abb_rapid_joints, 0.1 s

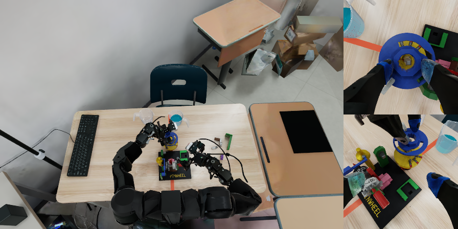R joints 6 48 -36 103 38 15 -19, 294 -68 181, 55 65 -52, 76 -65 0, 91. L joints -62 -14 72 47 -51 -41 43, 392 2 144, 14 -48 -86, -96 -29 0, 40. Camera -87 -10 1242, 50 0 -87, -3 -100 -2
T_ROB_R: MoveAbsJ [5.7,48.1,-35.6,103.4,38.5,14.6,-18.8], vmax, fine, tool0;
T_ROB_R: g_MoveTo 90.6;
T_ROB_L: MoveAbsJ [-61.7,-14.1,72.4,47.1,-50.9,-40.7,43.0], vmax, fine, tool0;
T_ROB_L: g_MoveTo 39.8;

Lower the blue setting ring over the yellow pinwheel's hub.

T_ROB_R: g_MoveTo 91.4;
T_ROB_L: MoveAbsJ [-60.7,-12.7,73.3,43.6,-48.6,-41.6,39.6], vmax, fine, tool0;
T_ROB_L: g_MoveTo 26.2;
